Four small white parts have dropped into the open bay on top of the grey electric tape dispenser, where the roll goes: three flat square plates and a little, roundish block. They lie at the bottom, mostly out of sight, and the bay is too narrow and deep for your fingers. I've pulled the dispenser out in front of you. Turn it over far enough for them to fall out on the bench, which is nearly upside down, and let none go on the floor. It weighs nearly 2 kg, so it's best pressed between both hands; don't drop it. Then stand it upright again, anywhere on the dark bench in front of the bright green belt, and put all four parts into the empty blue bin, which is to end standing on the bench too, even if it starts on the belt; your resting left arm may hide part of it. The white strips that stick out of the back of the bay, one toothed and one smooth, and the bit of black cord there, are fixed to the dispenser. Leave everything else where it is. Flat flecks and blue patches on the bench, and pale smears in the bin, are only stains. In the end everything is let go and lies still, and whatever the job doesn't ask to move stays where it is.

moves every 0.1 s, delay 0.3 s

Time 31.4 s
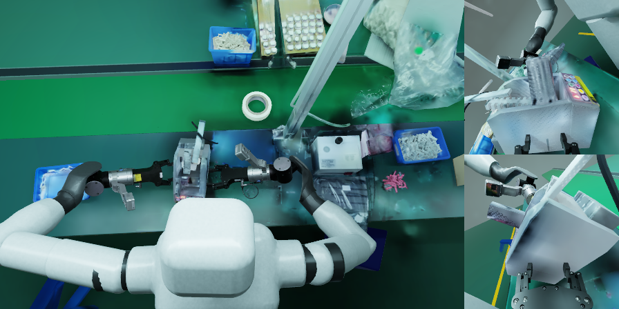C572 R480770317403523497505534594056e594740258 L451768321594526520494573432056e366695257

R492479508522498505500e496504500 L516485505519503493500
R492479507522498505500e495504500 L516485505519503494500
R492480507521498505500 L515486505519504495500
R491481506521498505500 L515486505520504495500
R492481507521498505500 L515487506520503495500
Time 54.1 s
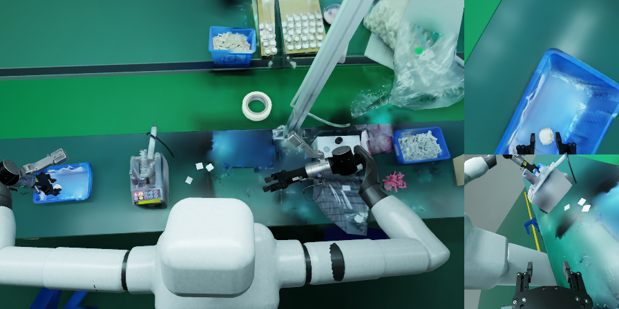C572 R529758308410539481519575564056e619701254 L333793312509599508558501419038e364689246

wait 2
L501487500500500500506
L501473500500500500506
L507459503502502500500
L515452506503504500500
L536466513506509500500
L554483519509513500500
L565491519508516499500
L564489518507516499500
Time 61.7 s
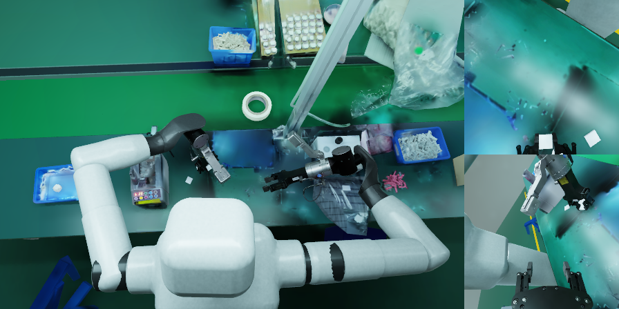C572 R529758308410539481519575564056e619701254 L477793332514597482422499437023e405695306

L460452518501484497490e464471476
L457453519503483498490
L456455519503482497490
L455457520504480497490
L448472519504480498490
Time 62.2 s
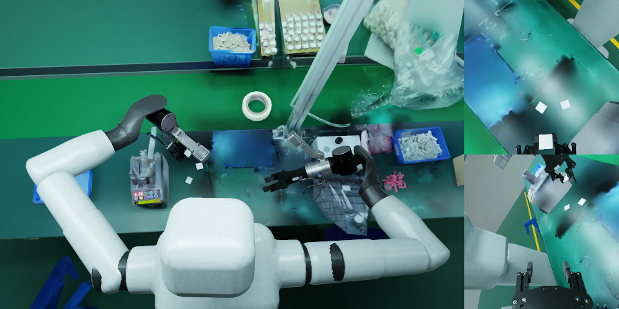C572 R529758308410539481519575564056e619701254 L458773339521597486441501420023e389685297

L443485516503482498490e476493468
L438495511502483499490e478497468
L437497509503484499490
L437501503502484499490
L436503499501484500490
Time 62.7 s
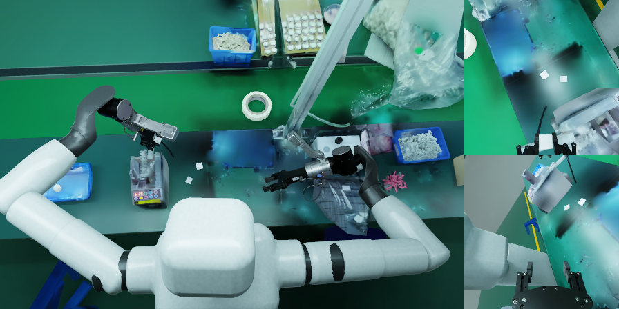C572 R529758308410539481519575564056e619701254 L429759347527596499472507404023e374680279

L440512490500484501490
L443519483499485501490
L445523477498486501490
L445522476498485501490
L444519474498485501490
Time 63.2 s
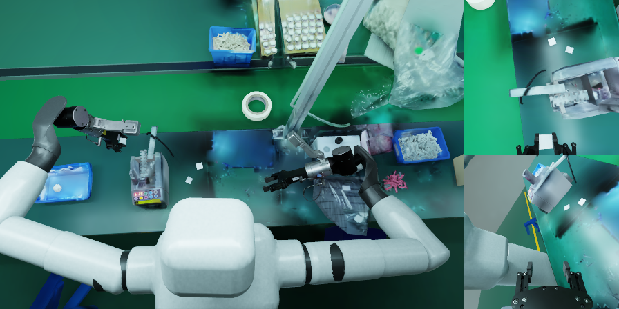C572 R529758308410539481519575564056e619701254 L399764344525597507498508400023e367682263

L444516474498486502490
L443514473498486502490
L444512473498486502490
L443511471498486502490
L444510469498486502490
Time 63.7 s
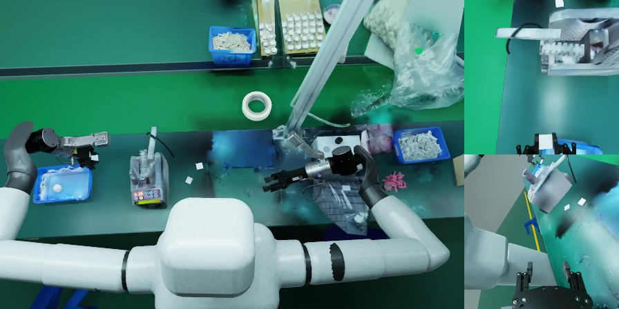C572 R529758308410539481519575564056e619701254 L372773331520598509522504403023e364685249

L448513470498484504490
L453515472498483505490
L473528484497484505490
L489540494495484505490
L499536498495490504490
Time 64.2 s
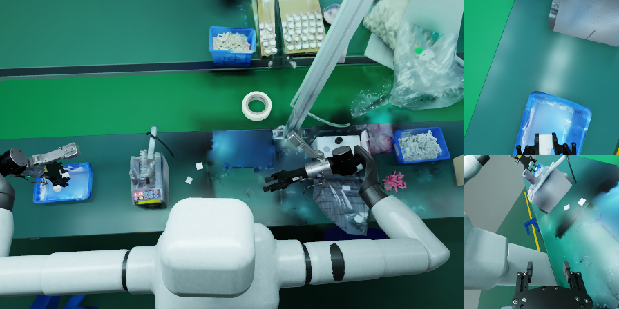C572 R529758308410539481519575564056e619701254 L346779316512599510547503412023e363686242

L499526498496494503490
L499513499498497501515
L500504500499499500515
L500500501500500500512
hold
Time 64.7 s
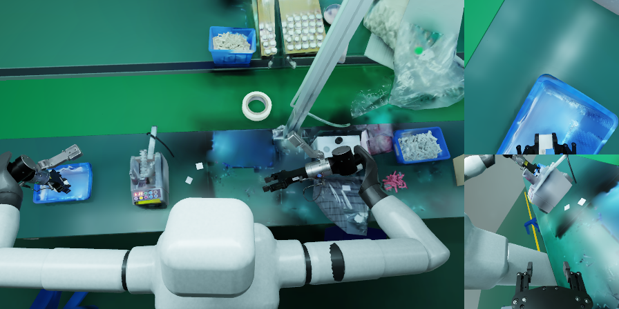C572 R529758308410539481519575564056e619701254 L342793314505600505561501421025e364686246

hold
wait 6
L500487500500500500507
L500474500500500500507
L507459506503500500500
L515451509504501499500
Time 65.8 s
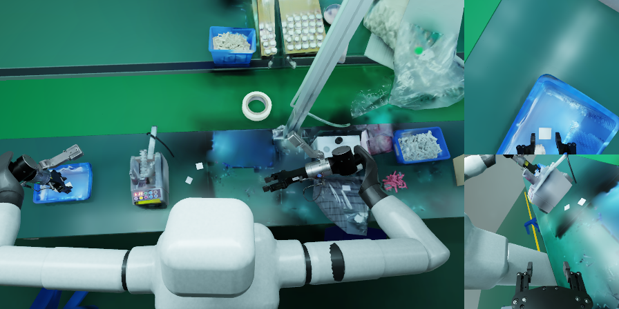C572 R529758308410539481519575564056e619701254 L342792313504600504561500421039e364686246

L536465518506503498500
L552483524508504498500
L562489522507507498500
L561486521505507498500
L561482521504508497500
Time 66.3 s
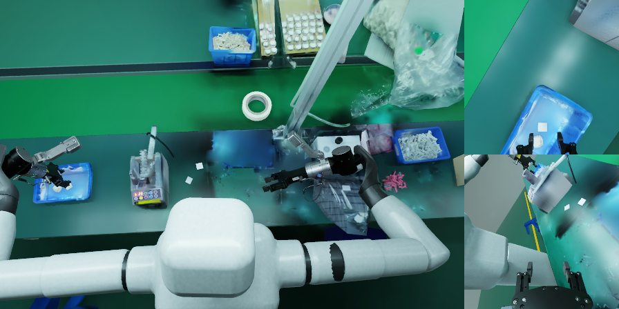C572 R529758308410539481519575564056e619701254 L352777318505599509560504420043e363686239

L560480521503509497500
L559477519502509498500
L559476519501509498500
L560474518500510497500
L559474517500510498500
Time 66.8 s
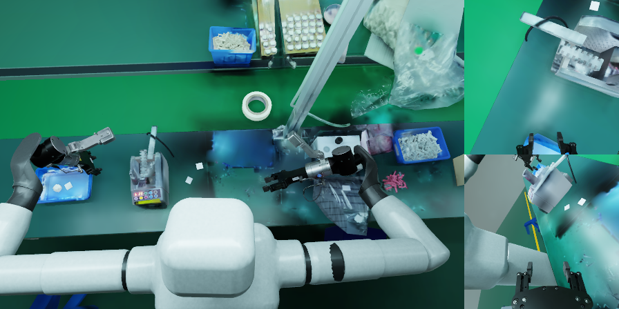C572 R529758308410539481519575564056e619701254 L384768329511598514549507413043e364685245

L561480513499511498500e507502535
L563487508499511498500e509505537
L566498502498511498500
L566501500498512498500
L565507499498513499500
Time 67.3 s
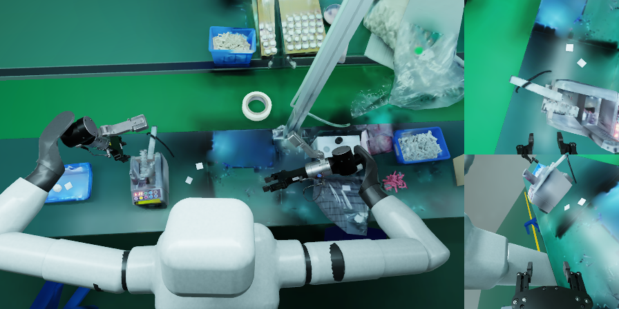C572 R529758308410539481519575564056e619701254 L414757337518598511534504406043e366683261

L563512498499512499500
L557527496499511499500
L550539495499510499500
L546546493498509500500
L546547493498508500500
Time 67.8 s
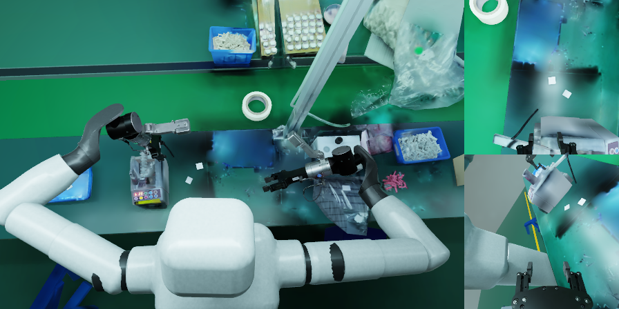C572 R529758308410539481519575564056e619701254 L445762338522598505514502401043e375687280

L541541494498507500500
L535535494499506500500
L525525496500504500500e519520512
L518518496499503500500
L509509498
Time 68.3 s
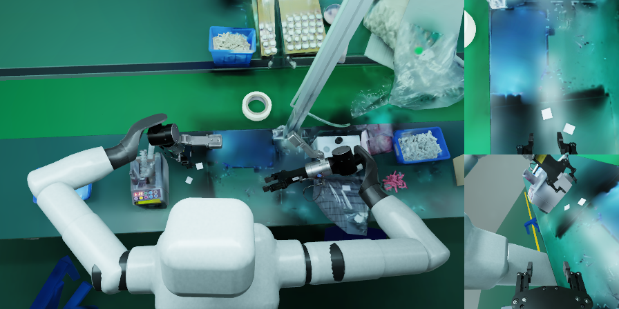C572 R529758308410539481519575564056e619701254 L467783337522597501501501400043e386697294

L503503500
hold
hold
hold
L498507499
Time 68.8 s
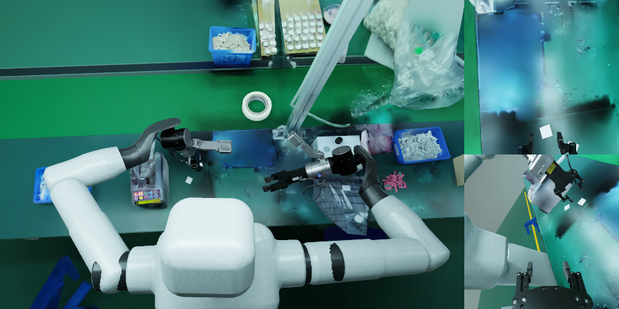C572 R529758308410539481519575564056e619701254 L471787336522597499499500400043e391702297

L496514498
L495522497500499500500
L495526498
L496522497
L498517498
L500511499
L500509499
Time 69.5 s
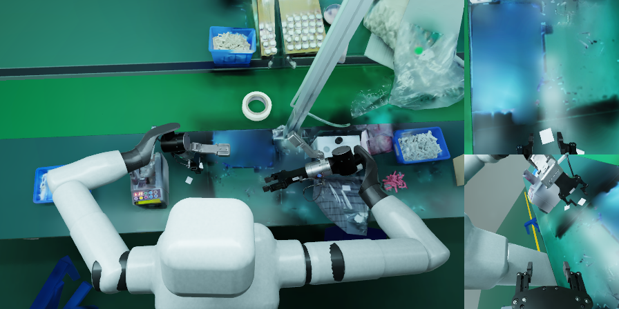C572 R529758308410539481519575564056e619701254 L470796335523597500499500400043e391705296

L499507498499499501500
L497506497
L497505497499500501470
L497504497499500501470
L497504497499500501479
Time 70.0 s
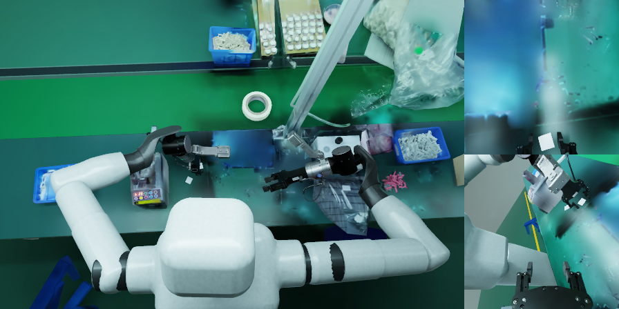C572 R529758308410539481519575564056e619701254 L470799335522597500500500400043e392707296

L498503497499500501491
L498503497499500501491
L498503497500500501491
L498503497
L498503497
L498503497
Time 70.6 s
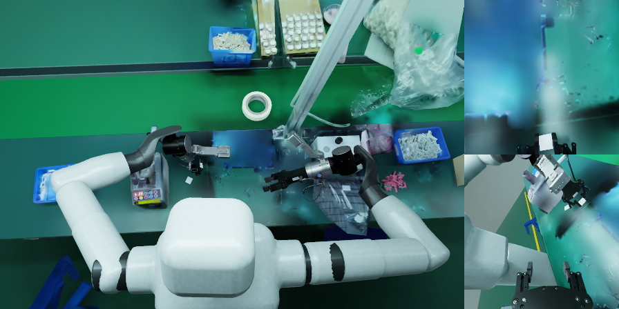C572 R529758308410539481519575564056e619701254 L470800335522598500500500400024e392707296

L498503497
L498503497
L498503497
L498503497
L498503497
L498503497
L498503497
L498503497
L498503497
L498503497
L499491499
L499478501500500499490
L487462511501498498490
L473453519502495499490
L464450525503494499490
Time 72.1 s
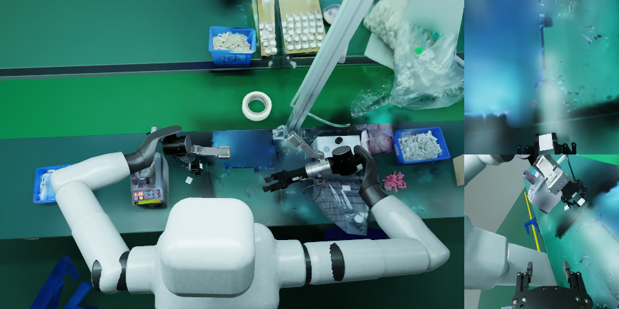C572 R529758308410539481519575564056e619701254 L470797334522598499500500400024e390705295

L463450524502494499490
L464449524502493499490
L467447524503493498490e482480483
L459455521504493498490e480485477
L450464518504492498490
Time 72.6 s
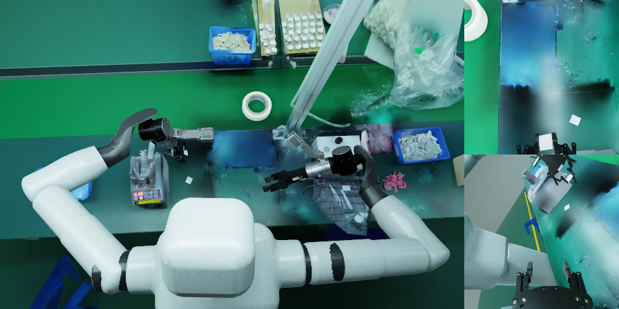C572 R529758308410539481519575564056e619701254 L454773343524597503509501400024e381694288

L441480509503491499490
L437490503502491500490
L435498494500492501490
L435499490500492501490
L436501487500492501490
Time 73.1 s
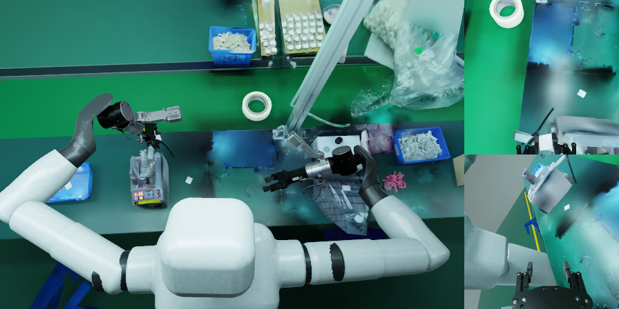C572 R529758308410539481519575564056e619701254 L429759349525596511521505402024e372687275

L436501485500492501490
L440512483500492501490
L443523482499492502490
L444528477497493502490
L444525475497493502490
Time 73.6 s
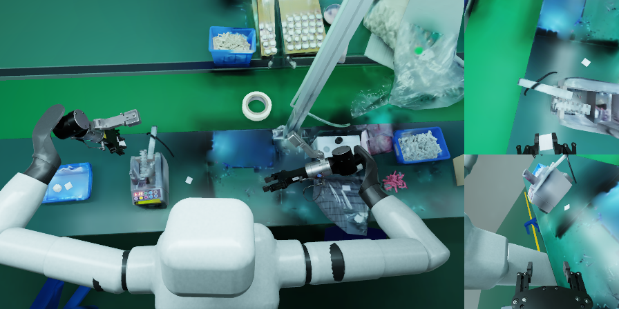C572 R529758308410539481519575564056e619701254 L399760342522596514533506406024e365686257

L443521474498492502490
L443519472497492502490
L444518469497492503490
L445516467497492503490
L448518466498490503490
